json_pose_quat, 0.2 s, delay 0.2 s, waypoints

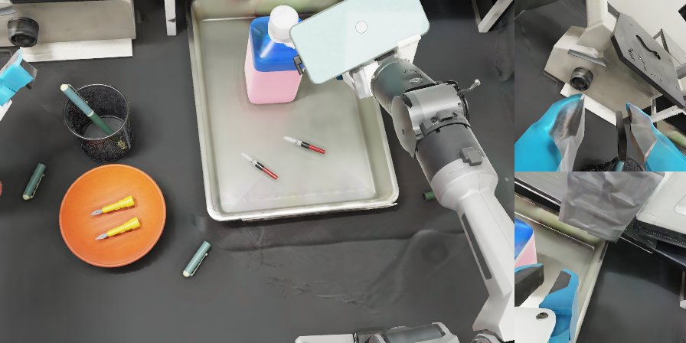R 437 -281 155, 75 -9 -65, 17 -93 32, 22. L 453 197 157, 87 -17 -46, 15 -80 58, 19. Camera 4 3 866, 34 -15 -93, -18 -98 9
{"right": {"position": [0.437, -0.281, 0.155], "rotation": [0.116, 0.897, 0.145, 0.402], "gripper": 0.022}, "left": {"position": [0.453, 0.197, 0.157], "rotation": [0.229, 0.826, 0.220, 0.466], "gripper": 0.019}}

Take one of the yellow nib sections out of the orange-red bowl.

{"right": {"position": [0.403, -0.252, 0.119], "rotation": [0.097, 0.928, 0.215, 0.289], "gripper": 0.021}, "left": {"position": [0.423, 0.186, 0.149], "rotation": [0.266, 0.824, 0.322, 0.382]}}
